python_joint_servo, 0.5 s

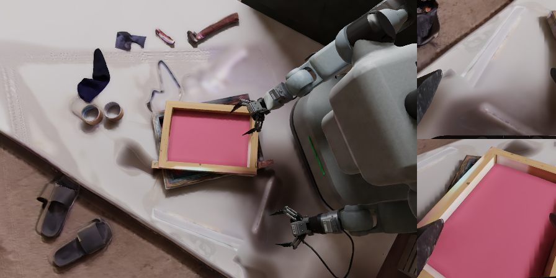R joints -115 71 28 123 11 -14 4, 296 -220 223, 80 11 -59, 16 -99 3, 101. L joints 114 -73 -29 -124 -12 14 -3, 308 204 239, 82 -13 -55, -14 -99 2, 101. Camera 507 61 1455, -7 -21 -98, -95 32 0
right.servo_j([-2.005, 1.234, 0.493, 2.140, 0.189, -0.238, 0.065])
right.gripper.move(0.101)
left.servo_j([1.995, -1.281, -0.501, -2.161, -0.206, 0.239, -0.048])
left.gripper.move(0.101)

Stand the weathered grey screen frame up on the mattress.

right.servo_j([-2.021, 1.218, 0.529, 2.152, 0.215, -0.239, 0.046])
left.servo_j([1.871, -1.286, -0.382, -2.174, -0.180, 0.423, -0.122])
